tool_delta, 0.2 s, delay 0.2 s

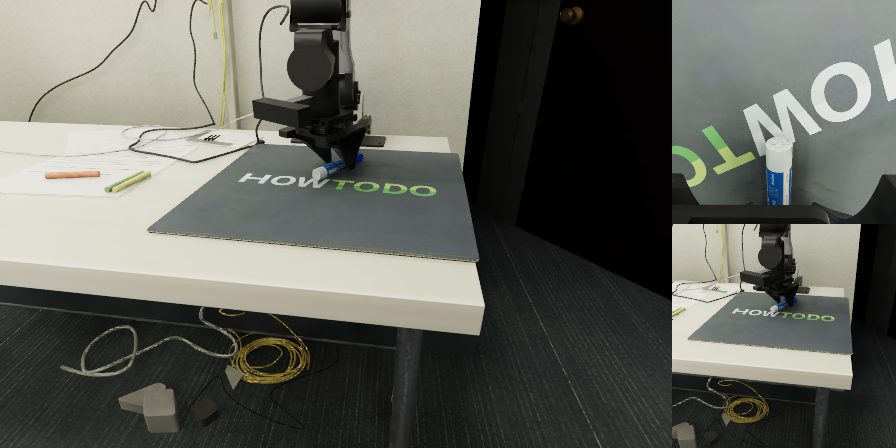R 5 231 705, 1 100 4, -77 -2 63, 49. Camera 253, 0 45 89, 100 1 0

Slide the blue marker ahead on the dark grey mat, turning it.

R505498501501502500501
